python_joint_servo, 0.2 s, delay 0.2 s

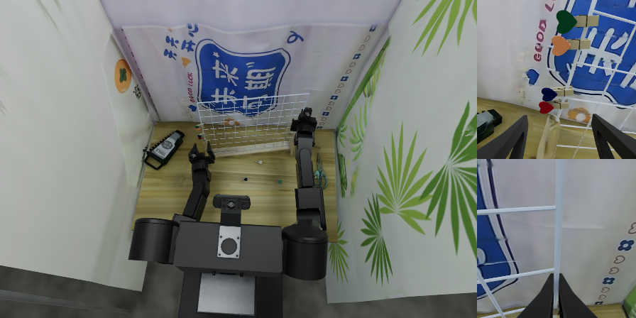R joints -30 15 9 -81 -15 -9 26, 644 -272 367, 99 -5 -13, -5 -100 1, 4. L joints 7 -1 -13 86 16 19 3, 521 174 238, 99 11 0, 11 -97 23, 61. Camera -138 -29 1365, 47 2 -88, 6 -100 1
right.servo_j([-0.518, 0.260, 0.155, -1.405, -0.264, -0.152, 0.453])
right.gripper.move(0.004)
left.servo_j([0.117, -0.019, -0.229, 1.494, 0.287, 0.334, 0.046])
left.gripper.move(0.061)

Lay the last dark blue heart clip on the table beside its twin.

right.servo_j([-0.522, 0.263, 0.155, -1.408, -0.262, -0.155, 0.469])
right.gripper.move(0.000)
left.servo_j([0.182, 0.002, -0.210, 1.411, 0.312, 0.318, 0.120])
left.gripper.move(0.062)
